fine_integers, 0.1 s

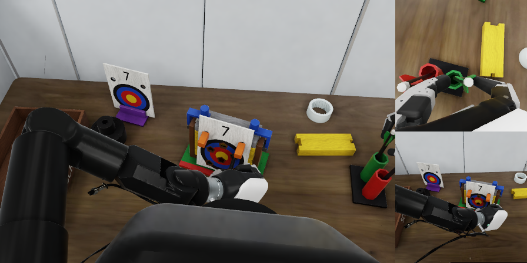R 498 -399 142, 0 49 -87, 99 11 6, 29, tips -5 117 183, -5 165 178, -14 122 115, -33 124 111, -52 128 109. L 430 -33 91, 82 14 -56, -16 -87 -46, 9, tips 9 130 175, 7 157 173, 17 123 114, 36 124 110, 55 128 108. Camera -3 21 815, 61 2 -79, 4 -100 0
49785,-39865,14237,-18191,-20704,-5350,2893,-541,11729,18285,-459,16496,17839,-1412,12210,11460,-3330,12413,11123,-5214,12765,10898,43032,-3301,9125,-24504,5155,-12416,929,892,12992,17499,705,15720,17283,1713,12345,11420,3555,12388,11010,5493,12768,10777

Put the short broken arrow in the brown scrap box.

49923,-39601,17724,-18064,-20813,-5251,3623,-541,11752,18277,-459,16479,17833,-1410,12211,11453,-3329,12413,11120,-5214,12765,10898,40652,-1251,9015,-24856,4979,-12118,0,893,12975,17508,705,15724,17285,1712,12345,11419,3555,12388,11010,5493,12768,10777
